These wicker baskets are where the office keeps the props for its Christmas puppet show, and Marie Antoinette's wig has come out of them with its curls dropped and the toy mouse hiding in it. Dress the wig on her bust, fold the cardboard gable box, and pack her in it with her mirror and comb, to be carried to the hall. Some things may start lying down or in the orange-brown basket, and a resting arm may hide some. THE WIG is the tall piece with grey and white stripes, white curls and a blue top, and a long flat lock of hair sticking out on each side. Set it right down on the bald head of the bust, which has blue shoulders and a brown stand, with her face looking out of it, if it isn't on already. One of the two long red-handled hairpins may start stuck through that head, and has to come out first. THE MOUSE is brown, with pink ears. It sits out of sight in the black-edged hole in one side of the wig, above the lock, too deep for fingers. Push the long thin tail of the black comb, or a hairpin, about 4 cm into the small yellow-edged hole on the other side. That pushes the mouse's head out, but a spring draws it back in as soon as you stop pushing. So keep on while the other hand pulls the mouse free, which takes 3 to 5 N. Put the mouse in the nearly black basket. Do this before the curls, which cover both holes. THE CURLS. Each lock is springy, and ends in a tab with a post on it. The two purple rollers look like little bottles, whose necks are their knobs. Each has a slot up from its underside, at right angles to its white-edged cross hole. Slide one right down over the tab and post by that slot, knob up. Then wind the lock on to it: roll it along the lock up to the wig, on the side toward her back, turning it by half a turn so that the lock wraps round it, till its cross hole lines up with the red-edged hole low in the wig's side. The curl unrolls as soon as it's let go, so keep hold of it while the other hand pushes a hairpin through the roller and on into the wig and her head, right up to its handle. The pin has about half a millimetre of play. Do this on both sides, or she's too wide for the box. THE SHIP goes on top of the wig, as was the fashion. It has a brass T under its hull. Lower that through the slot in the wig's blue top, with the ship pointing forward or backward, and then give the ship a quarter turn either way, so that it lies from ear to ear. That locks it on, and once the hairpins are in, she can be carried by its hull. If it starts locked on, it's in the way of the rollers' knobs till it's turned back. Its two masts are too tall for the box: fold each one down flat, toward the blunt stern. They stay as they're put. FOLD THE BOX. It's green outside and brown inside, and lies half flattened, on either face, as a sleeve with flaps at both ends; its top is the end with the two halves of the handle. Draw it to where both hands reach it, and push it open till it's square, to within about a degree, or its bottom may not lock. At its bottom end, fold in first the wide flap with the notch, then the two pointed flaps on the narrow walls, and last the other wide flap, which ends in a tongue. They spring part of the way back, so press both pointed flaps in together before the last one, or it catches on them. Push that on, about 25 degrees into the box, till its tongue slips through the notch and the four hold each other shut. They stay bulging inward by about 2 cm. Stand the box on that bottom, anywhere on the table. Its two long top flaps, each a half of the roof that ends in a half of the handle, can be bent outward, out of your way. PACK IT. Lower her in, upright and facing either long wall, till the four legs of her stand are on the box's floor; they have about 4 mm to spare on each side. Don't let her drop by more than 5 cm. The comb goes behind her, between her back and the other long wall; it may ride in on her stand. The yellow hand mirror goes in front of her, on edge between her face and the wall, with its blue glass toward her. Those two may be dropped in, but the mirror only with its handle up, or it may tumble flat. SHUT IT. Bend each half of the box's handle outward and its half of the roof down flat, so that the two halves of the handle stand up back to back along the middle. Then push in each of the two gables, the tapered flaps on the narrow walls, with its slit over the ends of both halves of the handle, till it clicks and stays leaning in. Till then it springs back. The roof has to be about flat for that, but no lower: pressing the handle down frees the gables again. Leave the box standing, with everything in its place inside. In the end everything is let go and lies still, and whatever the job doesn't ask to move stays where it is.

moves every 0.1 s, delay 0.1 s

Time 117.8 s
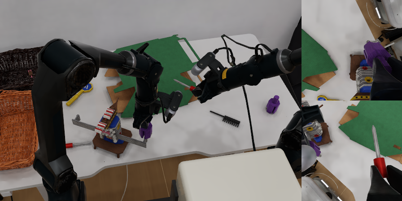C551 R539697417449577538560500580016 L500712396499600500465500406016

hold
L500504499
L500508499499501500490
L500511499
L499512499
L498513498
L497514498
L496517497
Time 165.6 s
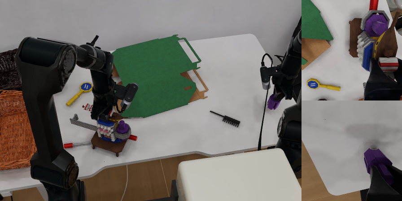C551 R618732441500600501503499600017 L469717408500600499468499405026

R502492502 L532475515505488498490
R502494503 L542478517505483497490
R502494504 L538482515504484497490
R502494504 L538485513503483497490
R502494504 L540486512502482498490
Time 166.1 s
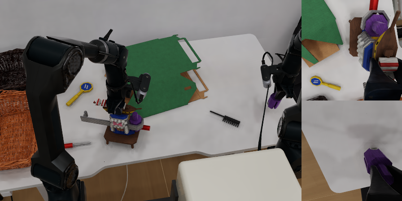C551 R618731440500600500503500600017 L480713412501600502483502401026

R502494504 L536486510501484498490
R502494504 L539485512502483497490
R502495504 L542484514502482497490
R502497504 L537484512503484497490
R501498502 L540483512503483496490
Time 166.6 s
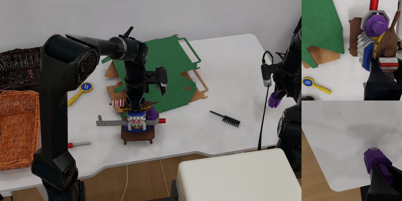C551 R618730441500600500503500600017 L494713415500600501507501400026

L543482512503482496490
L538482511502484497490
L541480512502483496490
L543479512503482496490
L538480511503484496490
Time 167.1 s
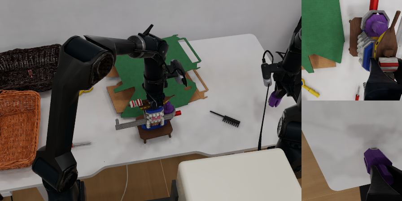C551 R619730441500600500503500600017 L508713418501600501529500404026

L541479511503483496490
L544477512503482496490
L538477510502484496490
L541476511503483495490
L542475511503483495490
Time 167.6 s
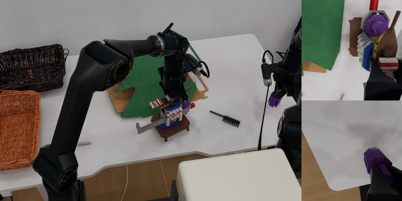C551 R619730441500600500503500600017 L522713421501600501551500414026

L537475510503485495490
L531480508503488495490
L525484507503491496490
L517490505503494497490
L511493503502497497490
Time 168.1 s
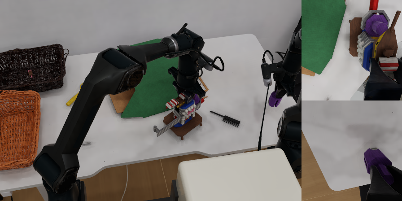C551 R619730441500600500503500600017 L532714423501600500565500424026

L508488503503499497490
L507487503503500497490
L506488502503500497490
L505490502502500498490
L504492501
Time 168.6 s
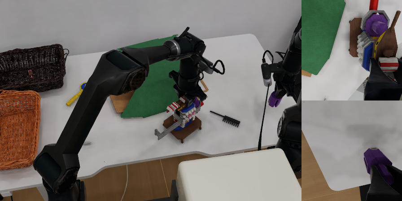C551 R619730441500600500503500600017 L532717423500600499566499425026

L503494500501500499490
L503496500
L502498499501500500490
L502497499
L502496499
L503496499500492499490
L503496499500484499490
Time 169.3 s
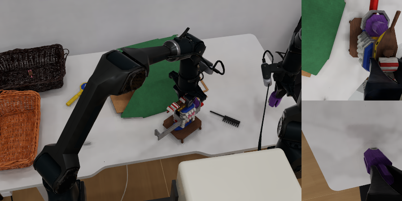C551 R619730441500600500503500600017 L532718422500600499567499426026

L503496499500478499490
L502496499500476499490
L502496499500475499490
L502496499500475499490
L501496499500474499490
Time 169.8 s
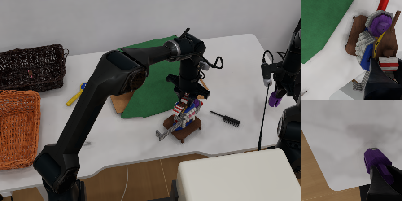C551 R619730441500600500503500600017 L533718422500600499586499449026

L501496499500474499490
L501496499500474499490
L501495499500474499490
L501495499500474499490
L501495499500474499490
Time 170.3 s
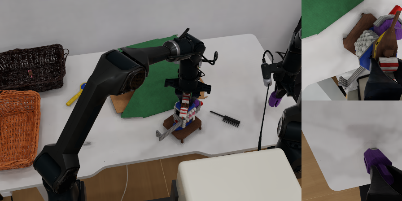C551 R619730441500600500503500600017 L532718422500600499598500482026

L502495499500475499490
L502496499500475499490
L502495499501475499490
L502495499501474499490
L502495499501474499490
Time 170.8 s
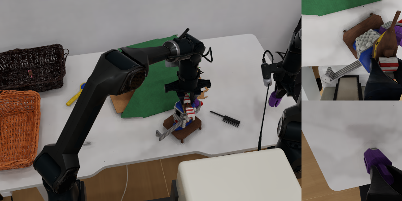C551 R619730441500600500503500600017 L532718422500600499598500518026

L502495499500474499490
L502495499500475499490
L502495499500475499490
L502495499501475499490
L502495499501474499490
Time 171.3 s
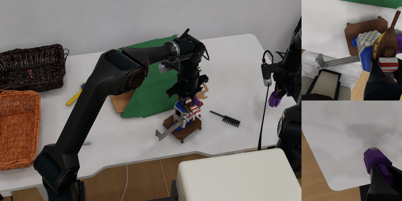C551 R619730441500600500503500600017 L532718422500600499586501551026

L502495498501483499525
L502495499501491499525
L503495499501497499520
L502494499
L502494500
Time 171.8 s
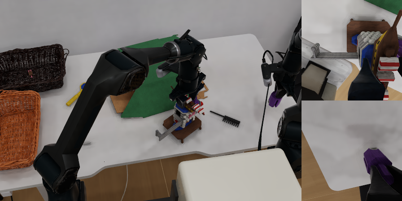C551 R619730441500600500503500600017 L532718422500600499575501566049

L502495500
L502494500
L502494500
L502494500
L502494500
L502494500
L501495500
L501496500
L500497500
hold
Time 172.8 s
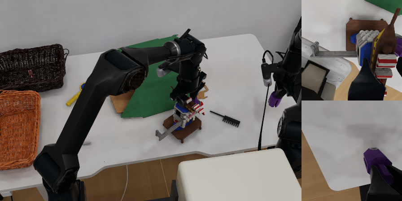C551 R619730441500600500503500600017 L533717422501600500575500567049

hold
L496485499500503500500
L492471498500505500500
L491468498500505500500
L479472495499512501500
L469478494499518502500
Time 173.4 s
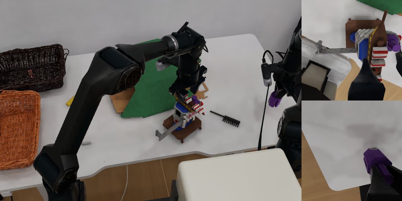C551 R619730441500600500503500600017 L532709422502600501577497564049

L461484493499523502500
L458487493499524502500
L459490493500524501500
L461492494500524500500
L462495495500525500500
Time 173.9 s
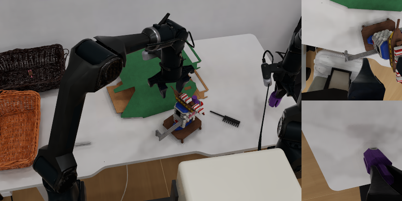C551 R619730441500600500503500600017 L517702418499600500593500538049

L462498495500525500500
R499486497500498500490 L467501495500522500500
R497471494500496500490 L472502496500519499500
R495460491500494500490 L475503496500517499500
R496471491499495500490 L483502498500512499500
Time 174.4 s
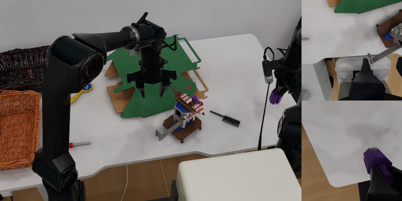C551 R618724441500600501501499600017 L503701416499600500600501508049

R490474489498494500490 L483503498499511499495
R484473487498493500490 L481504497499512499495
R479467485499492500490 L477505496499515499500
R482476487499494500490 L483504498500511499500
R478480485498494501490 L483504498500511499500
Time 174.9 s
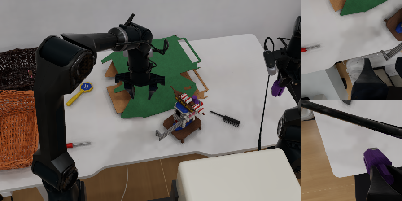C551 R614710438501600502494498600017 L495702414499600500600501490045

R473481483498493501490 L482505497500512499500
R468478480498493500490 L477507496500515500500
R475485484498495500490 L483506498500511500500
R473488484498495500490 L483506498500511499500
R469488483498495500490 L481506498500512499500
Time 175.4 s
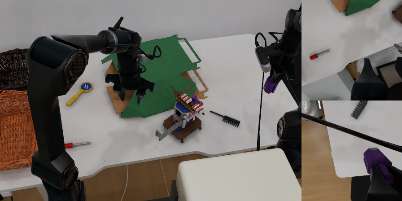C551 R605701433501600502485498599017 L487704413499600500597501474045

R463485481498494500490 L477508497500515499500
R472490484498496501490 L483506497500511499500
R471492484498496501490 L483507497500511499500
R468492483498496500490 L481507497500512499500
R461491481498495500490 L477509496499515500500
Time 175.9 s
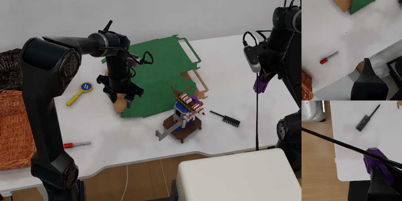C551 R593695428500600502478498597017 L480706412499600500591501458045

R472494485498497500490 L483507497499511500500
R472495486499497500490 L482507497500511499500
R468494486499496500490 L480508497500512499500
R461492485500495500490 L476510496500515499500
R459491485500495500490 L475512496500516500495
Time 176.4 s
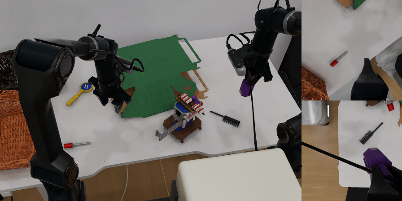C551 R579692422500600500472500596017 L472709410499600500582501443045

R458490486500495500490 L475513495500516499495
R457490486500495501490 L476513495500516499500
R470494490500497500490 L484509497500511499500
R470497490500497500490 L484510497500511499500
R466497488499496499490 L482512497500511499500
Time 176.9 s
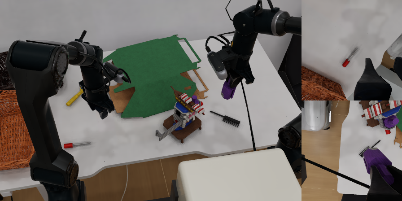C551 R564688416500600501465499594017 L463713408499600500569500427040

R459496486499495500490 L477515495499514500500
R469498490499496500490 L482512496499511500500
R469499489499496500490 L482514496499511500500
R465499488499495499490 L480517495499512500500
R458498486499495499490 L477521493498514500500
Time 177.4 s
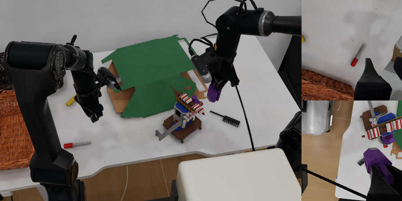C551 R551686412500600501459499591017 L456717408499600501556501417040

R468499489500496500490 L482518494498511500500
R468501489500496500490 L482519494498511499500
R464503488500495499490 L480521493498512499500
R457504486500494499490 L477525492498514500500
R467504489499496500490 L483520493498511500500
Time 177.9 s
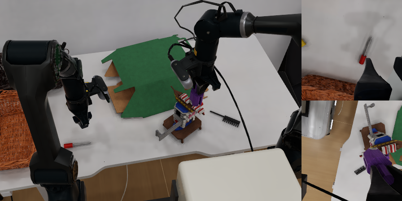C551 R537686408500600501453499588017 L448723406499600501541501409040

R468507490499495500490 L482521493498511500500
R465511489500494500490 L480524493498513500500
R458514487500493500490 L476529491498515500500
R468512490500495500490 L482523492498511499500
R469517493500494500490 L484521492498510499495
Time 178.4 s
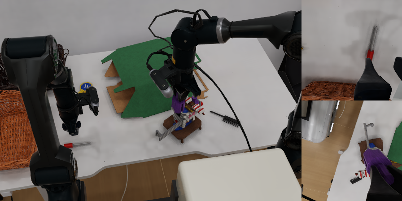C551 R524689403501600500447500585017 L440731405499600501524501403040

R468524494500493501490 L484522493498509499495
R465528494500492501490 L484524492498509500500
R471523496501493502490 L488519492498507500500
R478522498501494502490 L492514493498505499500
R483521499501494502490 L494510493498503499500
